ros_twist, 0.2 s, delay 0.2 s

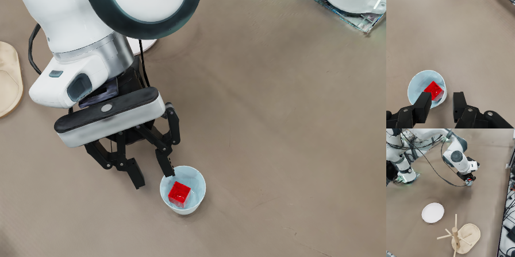R 686 74 118, 9 50 -86, 91 -40 -14, 31. Camera 760 255 636, -30 -34 -89, -74 67 -1

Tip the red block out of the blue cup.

twist: {linear: {x: 0.006, y: 0.026, z: -0.035}, angular: {x: 0.00, y: 0.00, z: 0.00}}
gripper: {position: 0.030}
